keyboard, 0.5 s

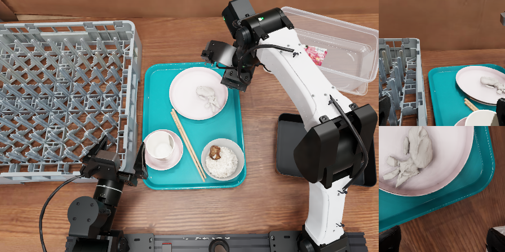R 110 652 380, -6 98 20, 32 -17 93, 68. L -171 614 173, 20 8 98, 98 -4 -20, 88. Camera 788, -2 94 33, 100 2 0

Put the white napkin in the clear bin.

R> a52 f18 s22 k4 q1 j1 z5
